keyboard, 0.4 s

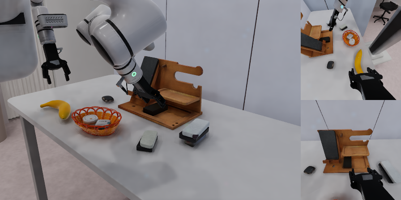R 12 288 744, 42 77 48, 75 0 -66, 61. L -347 253 892, 26 91 -33, -79 0 -61, 61. Camera 371, 0 35 94, 100 0 0

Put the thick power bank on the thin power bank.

R> a20 f1 w23 e1
